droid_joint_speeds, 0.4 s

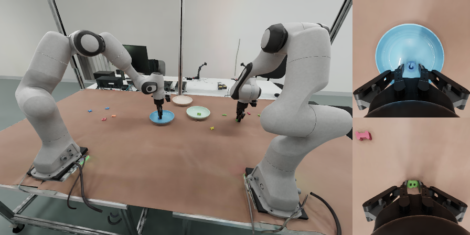R joints 2 31 0 -125 0 155 43, 554 -505 23, 0 0 -100, -100 -8 0, 29. L joints -33 38 -8 -108 8 145 -25, 474 110 39, -1 0 -100, -91 -40 1, 43. Camera -470 -168 625, 84 13 -53, 16 -99 0

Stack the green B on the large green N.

[0.00, -0.03, 0.00, -0.01, 0.00, -0.02, 0.00, 1.00, 0.02, -0.08, -0.01, -0.03, -0.02, -0.05, 0.02, 0.49]
